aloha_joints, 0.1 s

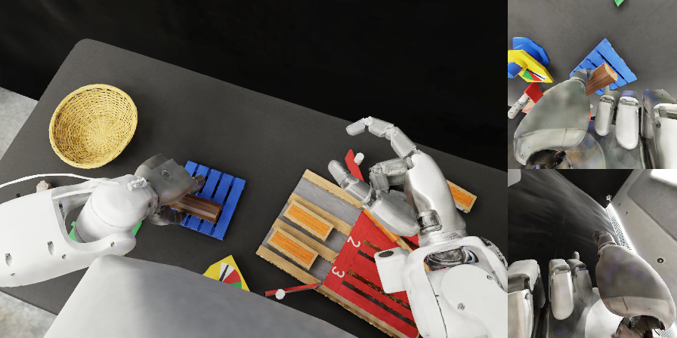R joints 101 -62 -27 118 -21 -32 20, 432 -48 358, 11 99 -3, -97 12 22, 50, tips -49 -67 197, -47 -128 196, -21 -78 98, -2 -81 93, 17 -87 81. L joints 30 -55 35 108 -127 21 -25, 372 193 58, 0 0 -100, 100 -1 0, 36, tips -47 77 196, -45 123 195, -19 78 100, 0 81 94, 19 84 83. Camera 197 -11 842, 34 12 -93, 34 -94 0
[0.527, -0.967, 0.612, 1.885, -2.216, 0.373, -0.441, 0.38, -0.047, 0.077, 0.196, -0.045, 0.123, 0.195, -0.019, 0.078, 0.100, 0.000, 0.081, 0.094, 0.019, 0.084, 0.083, 1.765, -1.084, -0.470, 2.060, -0.368, -0.565, 0.350, 0.53, -0.049, -0.067, 0.197, -0.047, -0.128, 0.196, -0.021, -0.078, 0.098, -0.002, -0.081, 0.093, 0.017, -0.087, 0.081]

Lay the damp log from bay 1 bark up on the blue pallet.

[0.523, -0.953, 0.601, 1.859, -2.230, 0.355, -0.431, 0.19, -0.047, 0.077, 0.196, -0.045, 0.123, 0.195, -0.019, 0.078, 0.100, 0.000, 0.081, 0.094, 0.019, 0.084, 0.083, 1.765, -1.084, -0.470, 2.060, -0.368, -0.565, 0.350, 0.56, -0.049, -0.068, 0.197, -0.047, -0.127, 0.196, -0.021, -0.078, 0.098, -0.002, -0.081, 0.093, 0.017, -0.087, 0.081]
